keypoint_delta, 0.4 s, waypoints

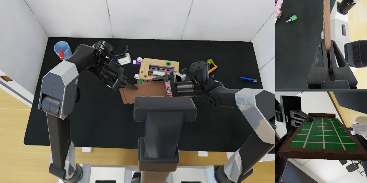R 66 728 312, -95 31 8, 22 80 -56, 94. L -20 718 324, 84 45 -30, 2 -58 -81, 8. Camera 968, -1 92 39, 100 1 0

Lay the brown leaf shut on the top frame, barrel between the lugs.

R500499501511542470487456530 L500500500500504506500495494
